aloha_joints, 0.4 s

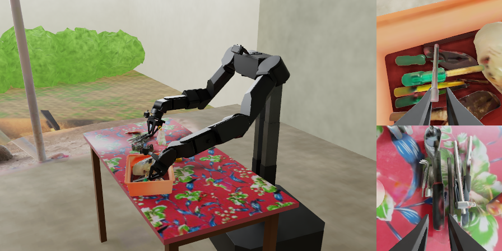R joints -26 31 24 -78 -38 17 63, 513 -251 27, 44 26 -86, 51 -86 0, 26. L joints 55 -22 -17 25 18 -42 -39, 660 313 45, 52 -30 -80, -50 -87 0, 19. Camera 993 1686 795, -32 -88 -34, -94 34 0
[0.954, -0.382, -0.296, 0.444, 0.312, -0.729, -0.689, 0.19, -0.460, 0.544, 0.422, -1.366, -0.664, 0.301, 1.092, 0.26]

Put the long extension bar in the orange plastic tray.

[0.936, -0.395, -0.250, 0.557, 0.368, -0.721, -0.820, 0.19, -0.455, 0.538, 0.431, -1.335, -0.650, 0.306, 1.060, 0.27]
